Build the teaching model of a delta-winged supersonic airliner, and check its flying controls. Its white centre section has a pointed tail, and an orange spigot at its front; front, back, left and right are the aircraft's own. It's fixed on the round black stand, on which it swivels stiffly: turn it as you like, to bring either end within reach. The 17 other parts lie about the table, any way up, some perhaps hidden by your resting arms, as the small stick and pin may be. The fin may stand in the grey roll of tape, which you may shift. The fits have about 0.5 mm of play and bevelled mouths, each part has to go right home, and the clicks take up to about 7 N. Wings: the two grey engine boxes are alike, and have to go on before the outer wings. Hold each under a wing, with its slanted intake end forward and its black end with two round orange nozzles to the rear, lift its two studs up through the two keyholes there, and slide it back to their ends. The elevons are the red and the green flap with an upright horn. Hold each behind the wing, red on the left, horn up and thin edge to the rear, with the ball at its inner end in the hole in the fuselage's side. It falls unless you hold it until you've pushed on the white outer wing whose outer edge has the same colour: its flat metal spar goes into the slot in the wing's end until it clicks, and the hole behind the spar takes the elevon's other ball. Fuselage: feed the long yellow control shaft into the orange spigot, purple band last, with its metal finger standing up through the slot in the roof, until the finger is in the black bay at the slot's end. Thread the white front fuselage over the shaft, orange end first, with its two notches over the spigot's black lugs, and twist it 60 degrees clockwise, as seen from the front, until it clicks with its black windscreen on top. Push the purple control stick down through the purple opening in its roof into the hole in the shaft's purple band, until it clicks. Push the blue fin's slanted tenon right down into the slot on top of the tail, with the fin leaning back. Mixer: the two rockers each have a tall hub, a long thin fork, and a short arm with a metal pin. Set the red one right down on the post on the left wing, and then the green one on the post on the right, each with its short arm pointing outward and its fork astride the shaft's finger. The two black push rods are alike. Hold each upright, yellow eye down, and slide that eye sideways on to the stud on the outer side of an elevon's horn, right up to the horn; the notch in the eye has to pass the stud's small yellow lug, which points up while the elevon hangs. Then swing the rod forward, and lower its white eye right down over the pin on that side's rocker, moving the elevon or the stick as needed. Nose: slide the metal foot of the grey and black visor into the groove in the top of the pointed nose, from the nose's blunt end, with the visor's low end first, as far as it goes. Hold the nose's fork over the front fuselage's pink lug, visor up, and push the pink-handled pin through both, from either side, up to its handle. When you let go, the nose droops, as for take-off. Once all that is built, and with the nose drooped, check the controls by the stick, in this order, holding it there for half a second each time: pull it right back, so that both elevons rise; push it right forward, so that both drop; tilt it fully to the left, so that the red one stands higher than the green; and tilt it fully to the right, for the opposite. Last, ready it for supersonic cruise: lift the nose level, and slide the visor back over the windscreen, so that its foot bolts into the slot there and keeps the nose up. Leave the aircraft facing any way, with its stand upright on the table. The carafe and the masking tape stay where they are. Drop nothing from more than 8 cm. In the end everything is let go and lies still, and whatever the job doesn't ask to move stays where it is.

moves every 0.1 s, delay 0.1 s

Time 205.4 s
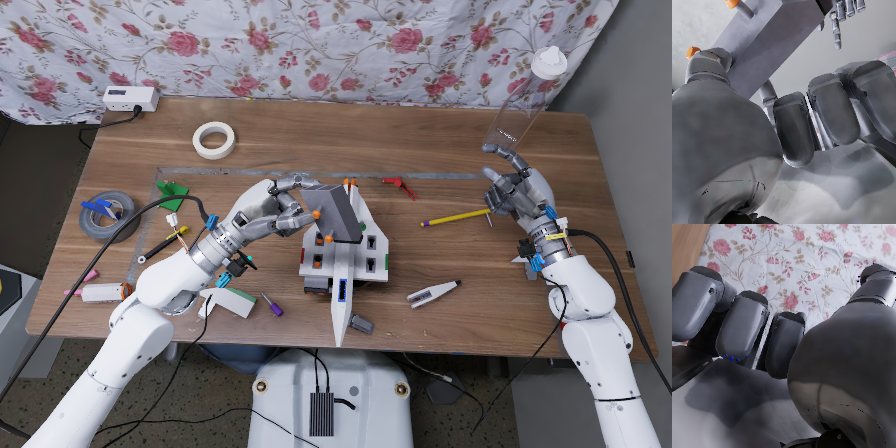C565 R567655349409473533482454413066e608665206 L493635320592476470535523591033e394668218

R454506466486480521500
R455506465486481521500
R454507464485481522500
R453507464484480522500
R453507464485480522500
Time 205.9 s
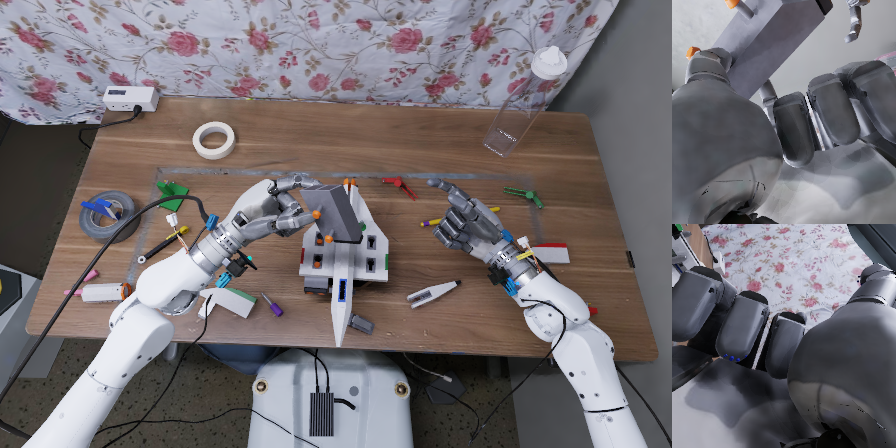C565 R544657332419443513533437430066e606667204 L493635320592476470535523591033e394668218

R454506463485480522500
R454507465485480522500
R454508467486480522500
R457509474489482520500
R459510480491483518500
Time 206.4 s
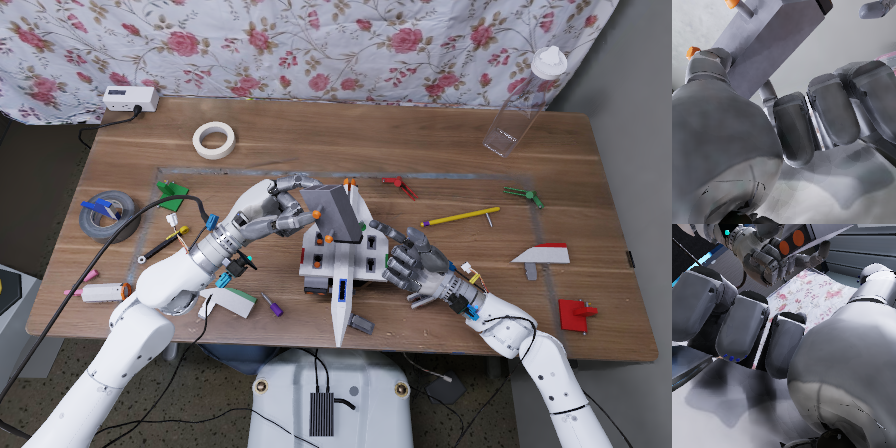C565 R521660316443418505575446463066e601672206 L493635320592476470535523591033e394668218

R466503490495488513500
R470496497498492509500
R481489500500496504500
R489488500
R496492500
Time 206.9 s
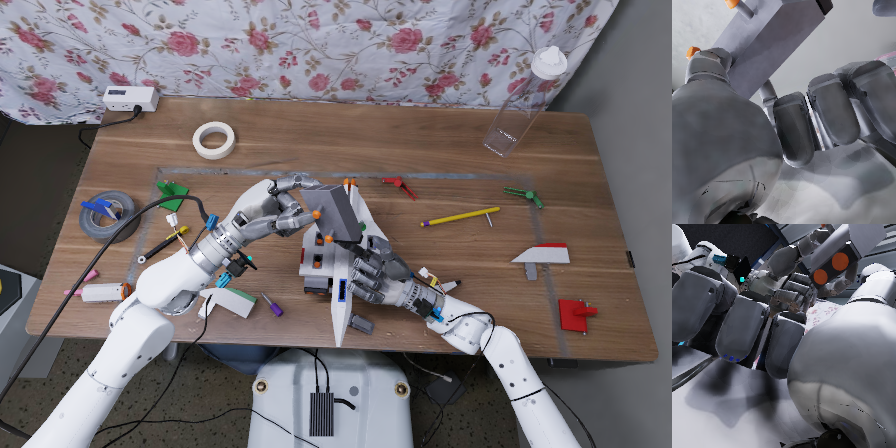C565 R509658313454411503586455476066e594677211 L493635320592476470535523591033e394668218

R499496500
hold
hold
R498492499499501501500
R496485498499501502500
R494481497
